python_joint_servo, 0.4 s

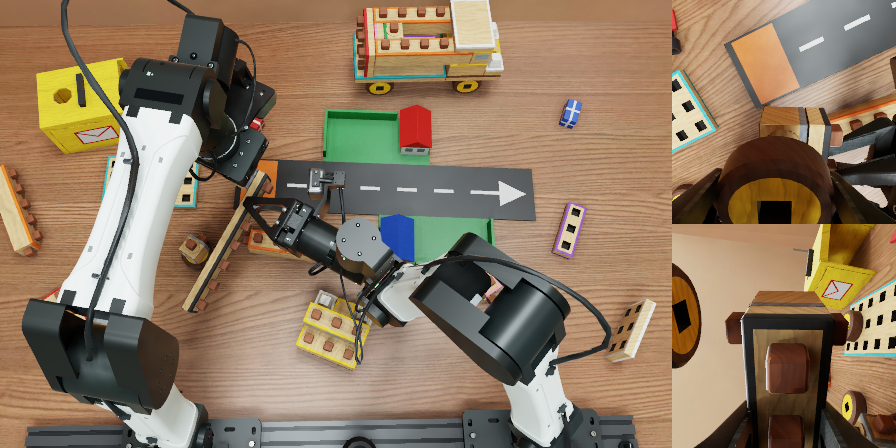R joints 47 122 46 76 -13 81, 325 150 141, 51 86 0, 15 -8 -99, 31. L joints -11 103 102 -77 3 18, 365 167 213, 19 -9 -98, -49 -87 -2, 51. Camera 18 44 908, 34 -2 -94, -3 -100 1
right.servo_j([0.827, 2.121, 0.795, 1.319, -0.228, 1.412])
right.gripper.move(0.031)
left.servo_j([-0.188, 1.805, 1.779, -1.347, 0.049, 0.310])
left.gripper.move(0.051)

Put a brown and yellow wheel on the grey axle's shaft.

right.gripper.move(0.018)
left.servo_j([-0.190, 1.834, 1.753, -1.343, 0.043, 0.328])
left.gripper.move(0.038)
